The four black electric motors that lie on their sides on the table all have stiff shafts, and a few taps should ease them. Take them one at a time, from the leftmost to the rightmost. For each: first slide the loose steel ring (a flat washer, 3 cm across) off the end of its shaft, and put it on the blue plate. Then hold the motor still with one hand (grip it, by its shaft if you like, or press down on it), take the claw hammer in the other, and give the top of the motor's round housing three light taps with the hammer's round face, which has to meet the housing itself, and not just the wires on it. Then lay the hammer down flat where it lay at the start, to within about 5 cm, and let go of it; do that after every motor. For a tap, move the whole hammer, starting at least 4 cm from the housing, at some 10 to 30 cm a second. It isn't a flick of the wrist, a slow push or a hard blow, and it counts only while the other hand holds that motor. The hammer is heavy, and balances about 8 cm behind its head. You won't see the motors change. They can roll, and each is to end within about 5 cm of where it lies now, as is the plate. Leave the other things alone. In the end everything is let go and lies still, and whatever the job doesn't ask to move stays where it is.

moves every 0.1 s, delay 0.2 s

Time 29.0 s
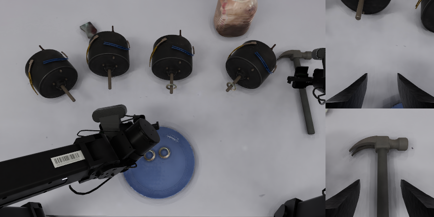C565 R604662355503569573600499497054 L472661320497561579598486515043

L484482529519501495500
L497487514511502497500
L501492506505502498500
L503495502502502499500
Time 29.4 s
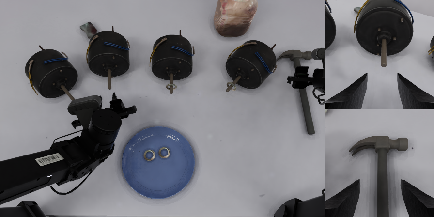C565 R604662355503569573600499497054 L460657333497538593596477513043

L503496501
L503496501
L503496501
L502496501
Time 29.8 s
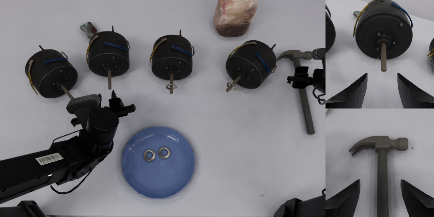C565 R604662355503569573600499497054 L460657334497536593596476512043

L501497500
hold
hold
hold
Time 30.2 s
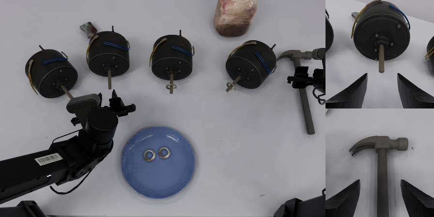C565 R604662355503569573600499497054 L461656334499535594596475511043

hold
R500506502500500500495 L500503507500500500493
R501512504500500500495 L500505513500500500493
R502521506500500500488 L500508521500500500490
R502527507499500501491 L501510525500500500494
R502524507500500500489 L501509523501500500493
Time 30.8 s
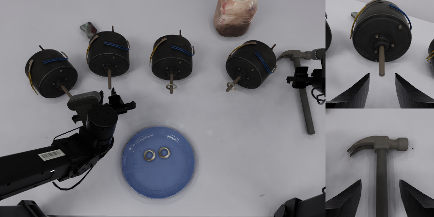C565 R604665356503568573600499497048 L461657337498535594596475511035

R501519507500501500493 L501507519
R500510504500501500467 L501503511500501500470
R500505501500501500470 L500501504500500500472
R500502499500501500483 L500501500500500500485
